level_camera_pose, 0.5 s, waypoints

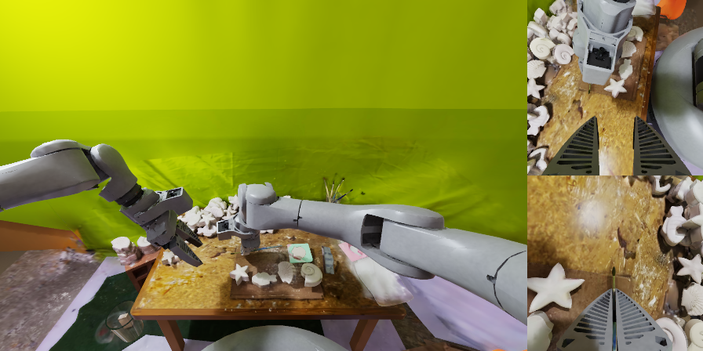R -77 630 530, -15 94 29, -18 -32 93, 2. L -195 500 417, 42 90 11, 25 0 -97, 60. Base. Camera 661, 0 51 86, 100 1 0
R481658382485594529482468593002 L451625354542590511525500403060 B500500500

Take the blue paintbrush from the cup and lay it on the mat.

R480658382484594529481469593025 L451625354542590511524500403062
